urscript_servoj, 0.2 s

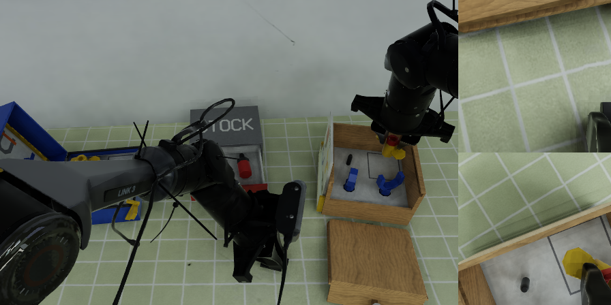R joints 17 119 -98 -17 60 56, 468 -218 112, 28 -18 -94, -54 -84 0, 19. L joints -31 121 -77 -41 48 102, 301 -13 28, -14 -48 -87, -96 28 0, 10. Camera 24 42 581, 67 2 -74, -1 -100 -4
servoj([0.3037, 2.0813, -1.7138, -0.2892, 1.0529, 0.9732]) # right
rq_move(206) # right
servoj([-0.5488, 2.1071, -1.3433, -0.7150, 0.8420, 1.7834]) # left
rq_move(230) # left

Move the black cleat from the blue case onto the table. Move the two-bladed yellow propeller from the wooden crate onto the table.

rq_move(217) # right
servoj([-0.5495, 2.1170, -1.3395, -0.7232, 0.8404, 1.7953]) # left
rq_move(243) # left
